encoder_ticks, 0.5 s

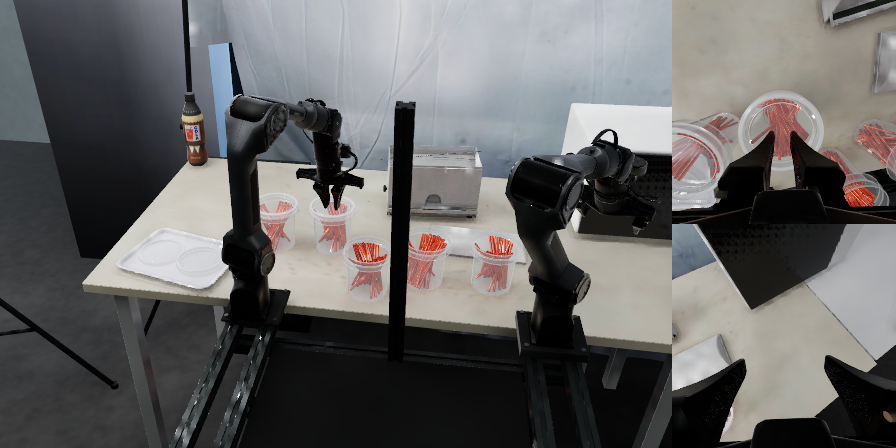R joints -35 55 -34 4 40 -6, 200 -428 193, 50 -30 -81, -52 -85 0, 100. L joints -23 95 -62 -1 58 -8, 291 178 127, 10 -4 -99, -22 -98 2, 20. Camera -966 -34 836, 85 14 -52, 16 -99 0
1649,2676,1664,2093,2501,1978,100,1785,3127,1339,2034,2711,1954,20

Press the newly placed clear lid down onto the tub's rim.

1649,2676,1664,2093,2501,1978,100,1854,3092,1316,2037,2775,2045,20
